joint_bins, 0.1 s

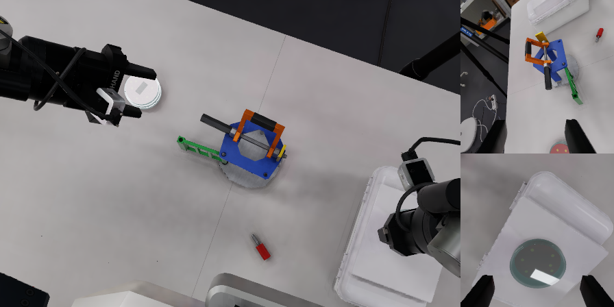R joints -72 -79 82 -119 -68 62 -57, 275 -257 188, 0 0 -100, 53 -85 0, 87. L joints -59 84 -86 -89 4 -40 78, 337 234 222, 22 -80 -55, -86 11 -50, 58. Camera 165 19 1067, 15 5 -99, 33 -94 0

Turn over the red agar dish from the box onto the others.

129 129 128 129 129 127 128 255 128 128 128 128 128 128 128 169
